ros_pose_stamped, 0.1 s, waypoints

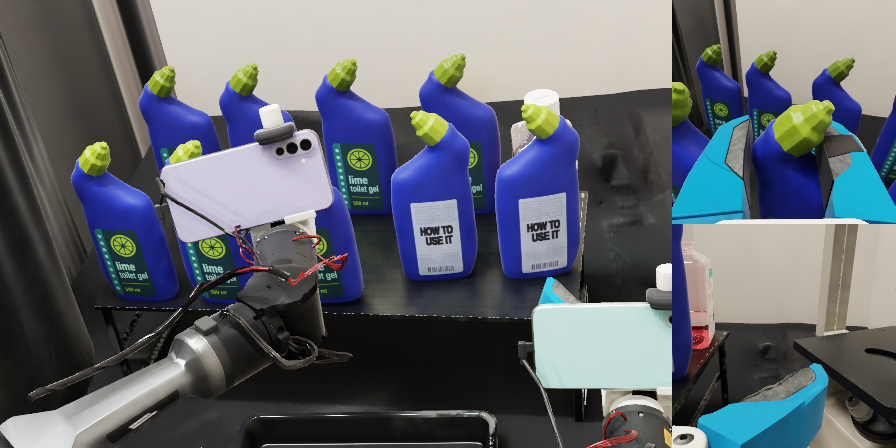R 508 -304 236, 99 -13 0, -13 -99 -3, 141. L 615 64 348, 97 20 -10, 21 -98 4, 56. Camera -268 -199 883, 80 19 -57, 12 -98 -16
right_pose: {position: {x: 0.5084, y: -0.3040, z: 0.2356}, orientation: {x: 0.706, y: -0.057, z: 0.705, w: 0.035}}
right_gripper: {position: 0.1411}
left_pose: {position: {x: 0.6150, y: 0.0636, z: 0.3476}, orientation: {x: -0.736, y: -0.089, z: -0.669, w: 0.057}}
left_gripper: {position: 0.0561}

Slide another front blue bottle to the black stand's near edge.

right_pose: {position: {x: 0.5084, y: -0.3040, z: 0.2360}, orientation: {x: 0.706, y: -0.057, z: 0.705, w: 0.035}}
right_gripper: {position: 0.1412}
left_pose: {position: {x: 0.6129, y: 0.0637, z: 0.3688}, orientation: {x: -0.722, y: -0.093, z: -0.684, w: 0.052}}
left_gripper: {position: 0.0164}
